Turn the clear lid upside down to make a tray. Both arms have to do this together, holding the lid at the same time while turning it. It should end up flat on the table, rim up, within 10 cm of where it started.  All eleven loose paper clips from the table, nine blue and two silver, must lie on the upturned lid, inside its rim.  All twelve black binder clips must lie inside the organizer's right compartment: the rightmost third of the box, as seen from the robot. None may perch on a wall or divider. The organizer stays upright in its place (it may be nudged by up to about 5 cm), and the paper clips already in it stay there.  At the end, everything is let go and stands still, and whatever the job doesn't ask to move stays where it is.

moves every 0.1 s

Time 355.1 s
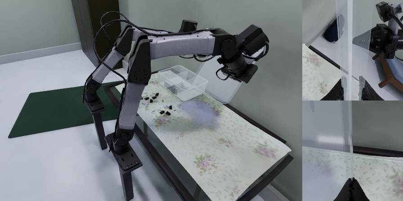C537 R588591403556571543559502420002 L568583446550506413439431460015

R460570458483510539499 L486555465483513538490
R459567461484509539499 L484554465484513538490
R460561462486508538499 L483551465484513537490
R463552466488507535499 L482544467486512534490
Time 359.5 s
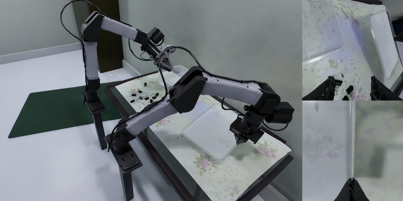C537 R588647371500599512567509426001 L525614476569558457508435425038

R507526472490487502499 L420550582556492521500
R497525477491490505499 L419549578553495523500
R493523479491493506499 L419547576551497525500
R488518481491494506499 L426546569545497523500
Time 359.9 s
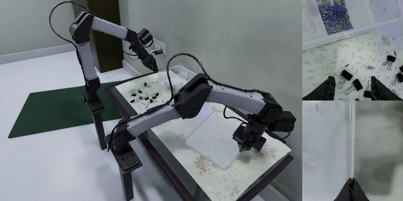C537 R591654369500599511572508431002 L506624489562577483516466407038

R486514482492495507499 L433546563541497522500
R484514482492496507499 L443550550532497520500
R484514482492496507499 L453551543527497518500
R484514482492496507499 L464543537522497514500
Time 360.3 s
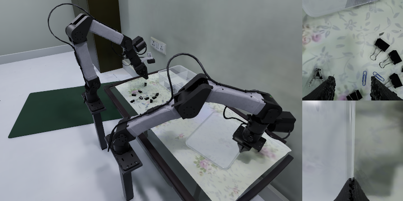C537 R591655369500599511572508431002 L493638493550586493518481403038

R484512482492496507499 L471536535520496512500
R484511482492496507499 L478525536518496510500
R484511482492496507499 L480519536518496509500
R486509484493496507499 L481515536517496509500
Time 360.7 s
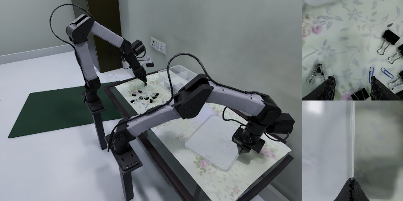C537 R590657368498600508573507432001 L492642493549587494517484403038

R489505487494498505499 L480514534517495509500
R491504491496499505499 L479514533516495510500
R490504491496499505499 L479514533516495510500
R490504491496499505499 L481512530515496510500
